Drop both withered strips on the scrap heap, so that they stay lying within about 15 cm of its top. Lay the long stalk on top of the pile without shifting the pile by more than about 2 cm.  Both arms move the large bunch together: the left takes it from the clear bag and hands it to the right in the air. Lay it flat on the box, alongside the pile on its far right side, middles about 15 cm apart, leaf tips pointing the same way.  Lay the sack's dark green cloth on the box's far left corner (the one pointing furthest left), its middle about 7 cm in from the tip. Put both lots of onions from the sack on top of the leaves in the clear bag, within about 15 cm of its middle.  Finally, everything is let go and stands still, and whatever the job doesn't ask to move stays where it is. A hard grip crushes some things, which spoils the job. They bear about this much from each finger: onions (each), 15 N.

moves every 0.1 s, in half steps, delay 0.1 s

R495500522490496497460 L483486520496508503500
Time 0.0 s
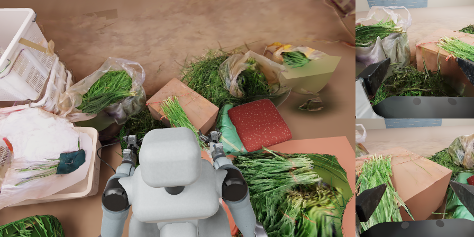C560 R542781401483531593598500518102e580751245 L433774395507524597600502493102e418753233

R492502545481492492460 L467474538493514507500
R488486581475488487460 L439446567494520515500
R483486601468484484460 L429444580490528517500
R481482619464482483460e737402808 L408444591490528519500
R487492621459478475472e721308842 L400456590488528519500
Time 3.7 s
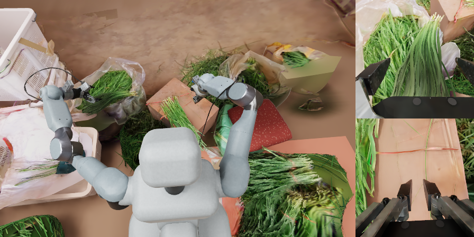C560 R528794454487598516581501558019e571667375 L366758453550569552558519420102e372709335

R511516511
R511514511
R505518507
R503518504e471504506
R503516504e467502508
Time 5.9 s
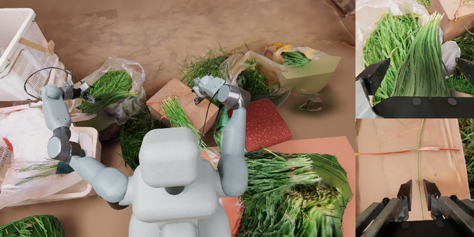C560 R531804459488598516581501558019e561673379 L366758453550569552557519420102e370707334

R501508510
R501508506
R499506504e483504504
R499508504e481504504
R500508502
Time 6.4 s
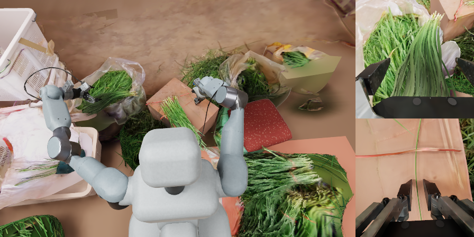C560 R531806460487598516582501558019e559675379 L366758453550569552557519420102e370707334

R500506502
R500506500
R500506500
R500506500
R500506500
R500506500
R500506500
R500506500
R500506500
R500506500
R500506500
R500506500
R500506500500500500494
R500506500500500500494
R498506500500500500490
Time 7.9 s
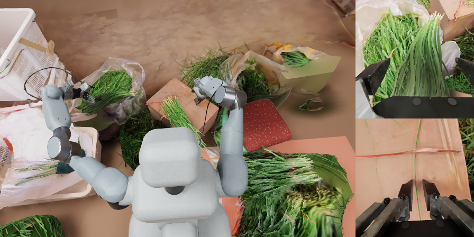C560 R531807461488598517582500558014e558675380 L366758453550569552557519420102e370707334

R496506498500500500492
R496506498500500500494
R500500498
hold
hold
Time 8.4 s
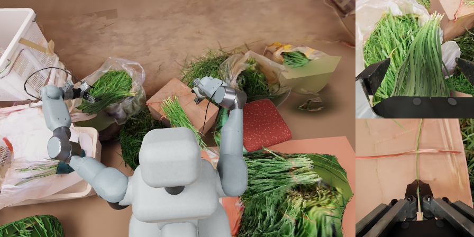C560 R531807461488598517581500558003e558675379 L366758453550569552557519420102e370707334

hold
R502468498
R502438498
R496408503
R490400499
R457424470
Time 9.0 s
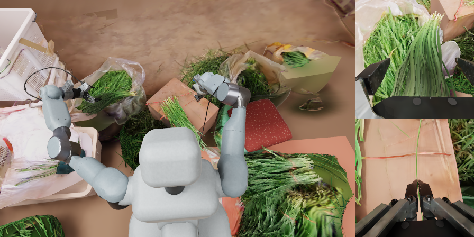C560 R530795459488598516582500558003e559666377 L366758453550569552557519420102e370707334

R428446447500504500500
R400476417
R392490412498502502500
R391496410498504502500
R394496412
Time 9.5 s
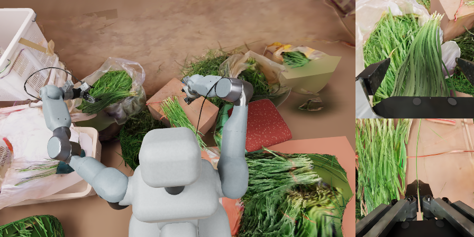C560 R511786444489598517584500554003e556653373 L366758453550569552557519420102e370707334

R418512433500500500500e499510504
R444530453e518536514
R469548472
R483552488
R498540502e518546514
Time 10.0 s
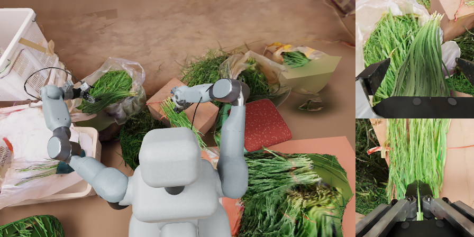C560 R495793431489598517585501553003e554656375 L366758453550569552557519420102e370707334

R501528506e525542511
R495512505
R496500503
R499494508
R499494508
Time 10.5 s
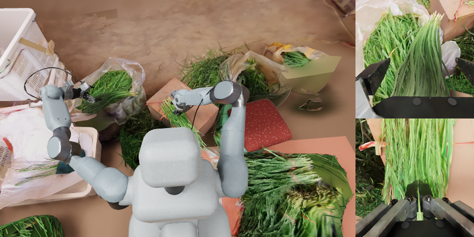C560 R496799431489598516585501553003e556662377 L366758453550569552557519420102e370707334

R499494508
R499494506
R499496504
R498498504
hold
hold
